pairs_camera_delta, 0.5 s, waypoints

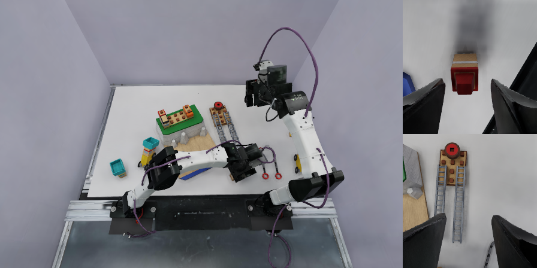R 212 -148 816, -21 -36 91, 97 -21 14, 52. L 162 180 929, 35 36 86, 36 80 -48, 56. Camera 950, 1 -51 -86

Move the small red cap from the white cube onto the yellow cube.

R: position x=+0 y=+0 z=+0 rotation rx=-0.1 ry=-0.2 rz=-0.5 | L: position x=-6 y=+5 z=+8 rotation rx=-0.6 ry=-1.8 rz=-0.1 grip=-1
